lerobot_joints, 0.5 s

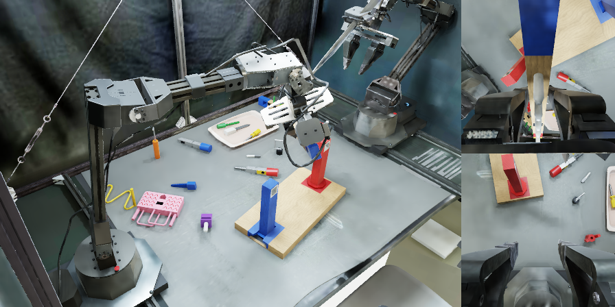R joints -1 -51 28 0 85 0, -1 -287 302, 0 44 -90, 100 1 0, 40. L joints -14 9 -10 13 71 98, -74 -11 248, 12 -39 -91, 44 85 -30, 20. Camera -573 586 755, 63 -49 -60, -62 -79 0
{"right_j1.pos": -0.7, "right_j2.pos": -50.7, "right_j3.pos": 28.4, "right_j4.pos": 0.2, "right_j5.pos": 84.7, "right_j6.pos": 0.0, "right_grip.pos": 64, "left_j1.pos": -14.5, "left_j2.pos": 9.3, "left_j3.pos": -10.4, "left_j4.pos": 12.6, "left_j5.pos": 70.9, "left_j6.pos": 97.7, "left_grip.pos": 32}

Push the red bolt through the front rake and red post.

{"right_j1.pos": -0.7, "right_j2.pos": -50.7, "right_j3.pos": 28.4, "right_j4.pos": 0.2, "right_j5.pos": 84.7, "right_j6.pos": 0.0, "right_grip.pos": 64, "left_j1.pos": -20.4, "left_j2.pos": 8.9, "left_j3.pos": -6.5, "left_j4.pos": 16.8, "left_j5.pos": 65.6, "left_j6.pos": 113.2, "left_grip.pos": 0}
